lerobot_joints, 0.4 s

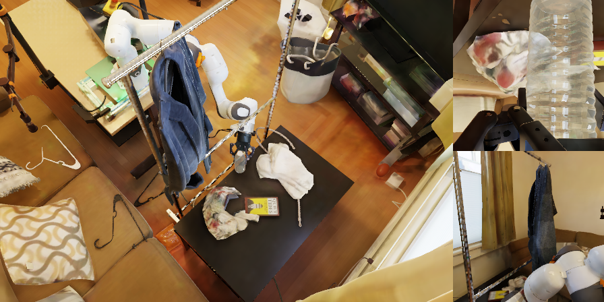R joints 47 88 -31 -68 -38 139 128, 701 130 131, 47 -68 -56, 82 57 0, 61. Camera 1223 -482 1827, -33 32 -89, 69 72 0
{"j1.pos": 46.6, "j2.pos": 87.7, "j3.pos": -31.3, "j4.pos": -67.9, "j5.pos": -37.5, "j6.pos": 139.2, "j7.pos": 128.5, "grip.pos": 68}

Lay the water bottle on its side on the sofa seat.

{"j1.pos": 48.1, "j2.pos": 82.2, "j3.pos": -30.4, "j4.pos": -75.0, "j5.pos": -39.2, "j6.pos": 140.1, "j7.pos": 129.8, "grip.pos": 23}
